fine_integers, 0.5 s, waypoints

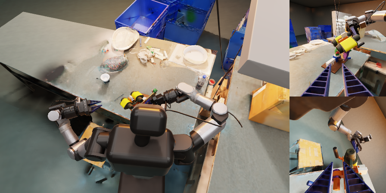R 265 10 277, -46 86 -23, 37 42 83, 25. L 278 306 268, 39 -92 4, -92 -39 2, 26. Camera -172 -22 1221, 49 3 -87, 8 -100 1
26483,1047,27711,-587,-20731,-14259,2477,27822,30573,26782,14670,-9520,15099,2614

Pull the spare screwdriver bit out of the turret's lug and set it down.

27573,-606,28696,-636,-20758,-14322,2608,27824,30575,26779,14674,-9524,15098,2658
